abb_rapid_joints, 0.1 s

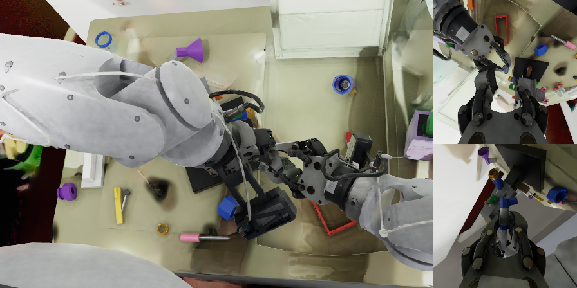R joints 5 -36 -62 -107 123 -31 32, 333 -106 137, 45 85 -26, -77 22 -60, 19. L joints -14 -81 18 -105 49 -42 -38, 297 -96 202, 9 -30 -95, -42 85 -30, 31. Camera 105 -205 847, 31 25 -92, 11 -97 -23
T_ROB_R: MoveAbsJ [5.2,-35.9,-62.3,-107.2,123.2,-31.5,32.1], vmax, fine, tool0;
T_ROB_R: g_MoveTo 19.3;
T_ROB_L: MoveAbsJ [-14.4,-81.2,18.3,-105.2,48.8,-41.7,-37.7], vmax, fine, tool0;
T_ROB_L: g_MoveTo 30.8;

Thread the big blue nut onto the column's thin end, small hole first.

T_ROB_R: MoveAbsJ [5.1,-35.9,-62.8,-107.1,122.7,-31.6,31.5], vmax, fine, tool0;
T_ROB_R: g_MoveTo 0.0;
T_ROB_L: MoveAbsJ [-15.0,-82.2,19.8,-104.4,49.3,-40.5,-36.1], vmax, fine, tool0;
T_ROB_L: g_MoveTo 30.3;
